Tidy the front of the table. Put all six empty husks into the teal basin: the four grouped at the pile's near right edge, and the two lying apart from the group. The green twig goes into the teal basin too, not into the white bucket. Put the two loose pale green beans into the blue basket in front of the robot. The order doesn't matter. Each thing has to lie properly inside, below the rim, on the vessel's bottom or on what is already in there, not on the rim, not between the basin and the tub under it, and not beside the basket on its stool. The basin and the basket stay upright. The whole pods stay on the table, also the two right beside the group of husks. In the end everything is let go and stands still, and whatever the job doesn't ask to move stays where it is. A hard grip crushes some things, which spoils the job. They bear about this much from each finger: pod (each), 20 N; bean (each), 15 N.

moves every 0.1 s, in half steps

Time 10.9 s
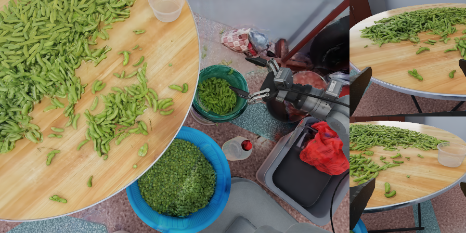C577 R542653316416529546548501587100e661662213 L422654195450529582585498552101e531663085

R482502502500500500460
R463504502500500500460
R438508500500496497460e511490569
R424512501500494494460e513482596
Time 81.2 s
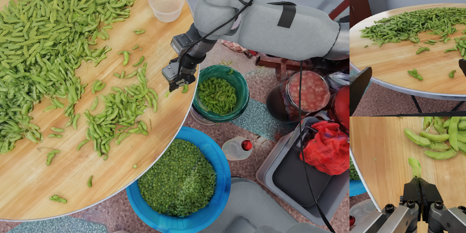C577 R499682310471592474440504580004e609604306 L422654195450529582585498552100e531663085

R585490550497498503500
R602498560
R610506567
R612522567501502499500
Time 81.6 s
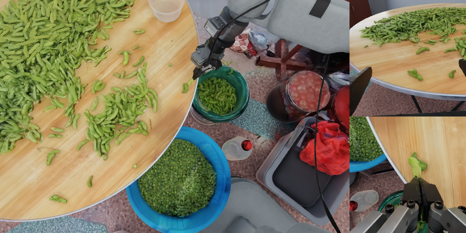C577 R519682321470591472439504579004e623604303 L422654195450529582585498552100e531663085

R611534565504502498500
R606556558507502495500
R605568557507504493500
R592584551510504492500
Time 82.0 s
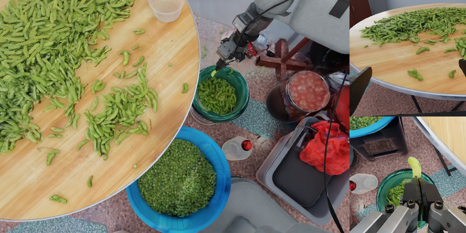C577 R540691333472593476439502579004e634604299 L422654195450529582585498552100e531663085

R585596550511506494500
R578608539511504491500
R573614536512506489500
R560620530514506491500
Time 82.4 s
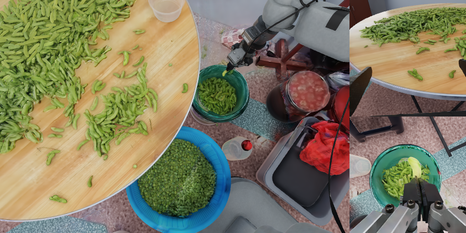C577 R555711342476596486442497581004e637607297 L422654195450529582585498552100e531663085

R558624525515504492500
R552628520517504491500e497540497
R545630516517504491500e490546499
R530630511517504494500
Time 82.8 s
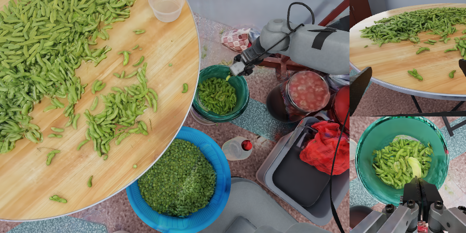C577 R565736348481598500444490582004e637614297 L422654195450529582585498552100e531663085

R532632513518504492500
R533636508518504492500
R531638507518504492500
R530638506518504492500
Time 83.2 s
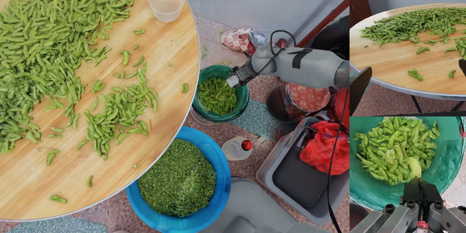C577 R570765352486598516446479582004e629626297 L422654195450529582585498552100e531663085

R526638504518504492500e458592484
R526638504519504493500e455602473
R520638505521506495500
R520620505518504492500
